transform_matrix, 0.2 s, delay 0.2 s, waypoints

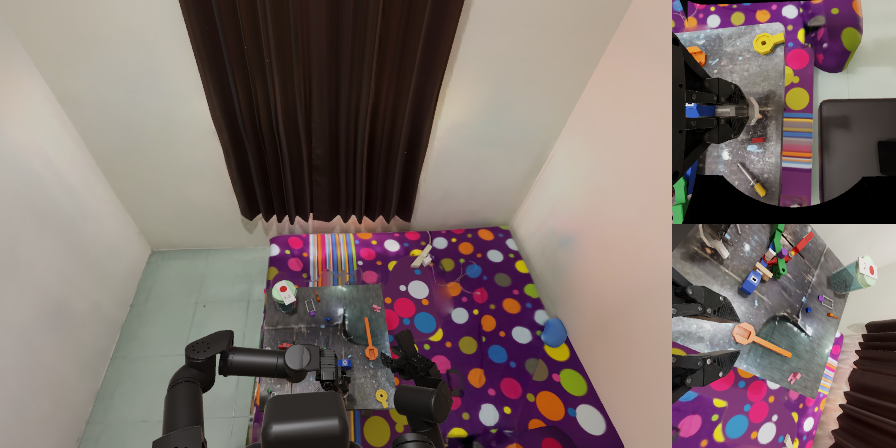R 388 -260 153, 55 32 -77, 50 -87 -1, 36. L 289 -92 75, 1 -19 -98, -3 98 -19, 14. Camera -40 -46 1335, 65 -2 -76, 0 -100 2
right matrix: 0.667 0.501 0.552 0.388 0.381 -0.866 0.325 -0.260 0.640 -0.006 -0.768 0.153; gripper: 0.036
left matrix: -0.999 -0.033 0.009 0.289 -0.034 0.981 -0.193 -0.092 -0.003 -0.193 -0.981 0.075; gripper: 0.014

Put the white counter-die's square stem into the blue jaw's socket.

right matrix: 0.666 0.501 0.553 0.388 0.381 -0.866 0.324 -0.259 0.641 -0.005 -0.768 0.152; gripper: 0.037
left matrix: -0.913 -0.288 -0.290 0.315 -0.165 0.908 -0.384 -0.074 0.374 -0.303 -0.876 0.090; gripper: 0.000
